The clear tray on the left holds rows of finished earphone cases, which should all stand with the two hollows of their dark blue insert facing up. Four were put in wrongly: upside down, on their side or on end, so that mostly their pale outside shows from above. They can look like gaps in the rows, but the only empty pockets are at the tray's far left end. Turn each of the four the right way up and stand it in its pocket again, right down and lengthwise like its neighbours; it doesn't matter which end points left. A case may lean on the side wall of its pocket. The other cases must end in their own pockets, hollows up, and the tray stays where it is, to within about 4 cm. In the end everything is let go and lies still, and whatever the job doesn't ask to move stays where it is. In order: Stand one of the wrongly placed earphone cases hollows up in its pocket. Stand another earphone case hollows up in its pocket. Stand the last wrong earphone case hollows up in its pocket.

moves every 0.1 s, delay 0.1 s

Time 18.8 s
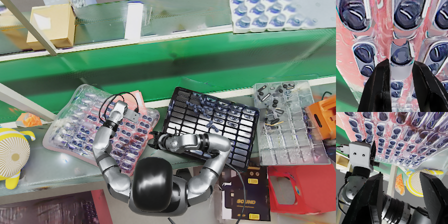C572 R479736296431568527479516404039e554706282 L439770333481598509464502407023e435712284

L500503498
L501502498
L501502498
L501502498
L500502498
L500502498
L500502498
L500502498
R502499501498502508500 L500493498
R504498501496503515500 L500483498
R507493503493504531500 L502465497499499498490
R508487504492504542500 L504448499499498495490
R511482505488502551500 L517449489493491479490
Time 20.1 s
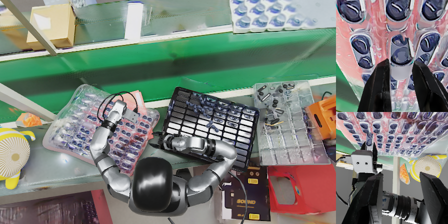C572 R482738295419554524471498404039e561713274 L438764331480598507464499407023e433710283

R511476506487499555500 L531457480488485464490
R514477507484495553500 L539463474485481454490
R514483503481491549500 L540465473484479451490
R513488502483491538500 L542465473484479450490
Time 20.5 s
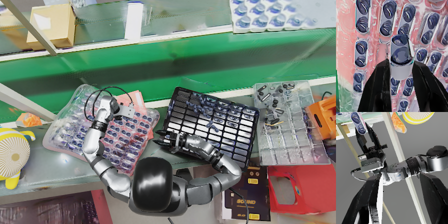C572 R486732297401501517484462409039e566724258 L445752323518598492482495402023e428706279

R511493501486493527500 L542463473484479450490e480498479
R507498498491496514500e498501504 L542460474485479450490e479499475
R503499497495498507500e502496504 L542461474484479449490
R500500496498499503500 L543461473483480449490
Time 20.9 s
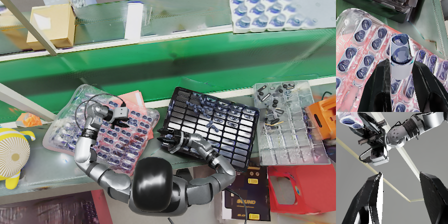C572 R489730299404475512503447415039e562729258 L457745312570570487504478403023e421707271

R499500496498499503500 L541455476485479449490
R499500496 L537454479487480451490
R499499497 L534454481489480453490
R499499497 L526459488493484463490
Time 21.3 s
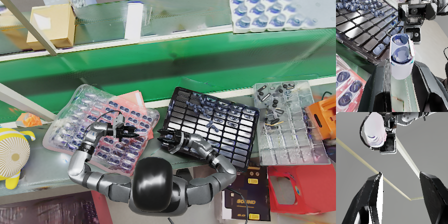C572 R489730298404473512504446416039e562728259 L470737301598519500509452413023e415711259

R499499497 L518465493496488473490
R499499498e502495504 L510476500500494485490
Re502495504 L504485501501497493490e500504496
L501491503502499497490
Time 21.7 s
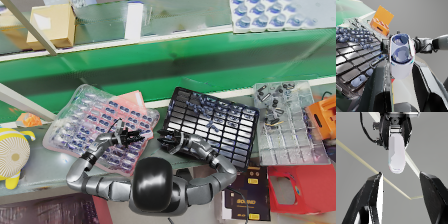C572 R489730298405472511506446416039e563727259 L476729298599491512506444417023e414713252

L500493502
L501495501
L500495501
L500496501
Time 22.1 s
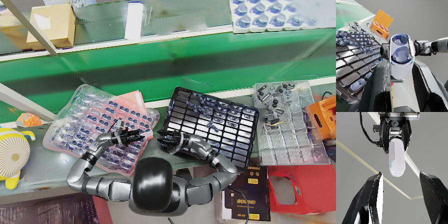C572 R489730297405472512506446416039e563727259 L476728298599489513505445417023e414714252

L500497500
hold
hold
hold
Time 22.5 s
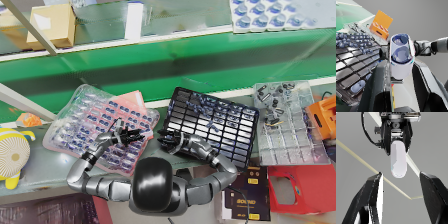C572 R489730298405472512506446416039e563727260 L476727299599489513505446416023e414714252

hold
R494498502
R488495503
R480492504
R476491503499500499500
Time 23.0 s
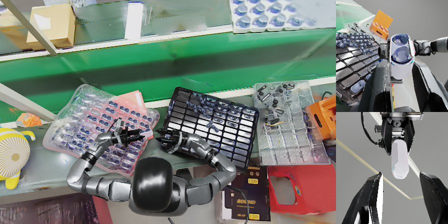C572 R486728299405472512505446416039e562727261 L476727299599489513505446416023e414714252

R479493502
R483496501
R490499500500499499471
R495500499501499499471
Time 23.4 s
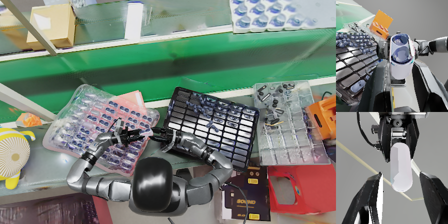C572 R480726300405473513505445416033e559728264 L476727298599489513505446416023e414714252

R498501499501499499483
R498501499500500499488e501495504
R498501499500500499488e501495505 L500500501500499500518
R499501499500499500488 L500500500500500500518
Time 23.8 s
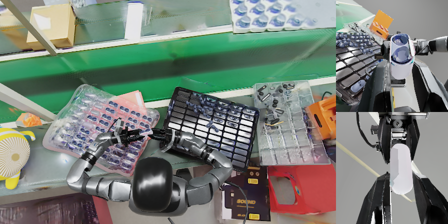C572 R479726300404474512504446416023e559727265 L476727298599489513505446416025e414713252

L491501499500500500513
L481502499
R500499500503500493490 L476501499506504509500
R499500499505499486490 L478497499511509518500
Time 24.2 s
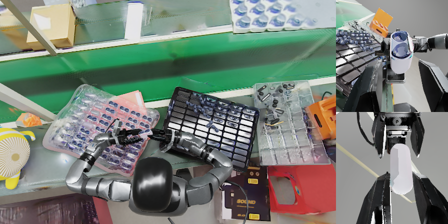C572 R479726299404474512504446416023e559726266 L473728298599491512505446416040e413712251

R497501495511495471490 L487496499517514530500
R495504493516492460490 L494496499520517535500e501482511
R495506492520488454490 L497497500520518537500e503487514
R497508492520486454490 L496498501519517537500
